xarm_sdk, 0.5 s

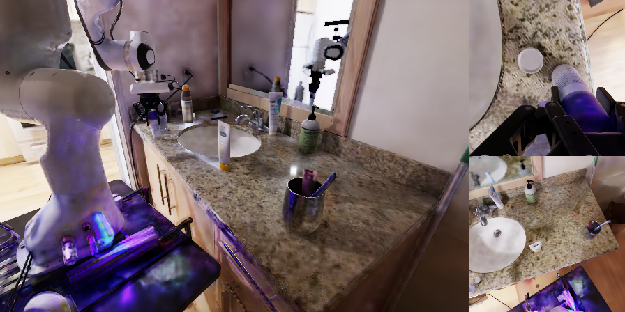R 374 335 70, 0 0 -100, -88 47 0, 43. Camera -87 -572 387, 66 61 -44, 68 -73 1
arm.set_servo_cartesian([373.8, 334.8, 70.3, 179.8, 0.1, -117.9])
arm.set_gripper_position(410)

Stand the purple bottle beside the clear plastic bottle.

arm.set_servo_cartesian([372.3, 333.4, 77.9, 179.8, 0.0, -117.9])
arm.set_gripper_position(625)
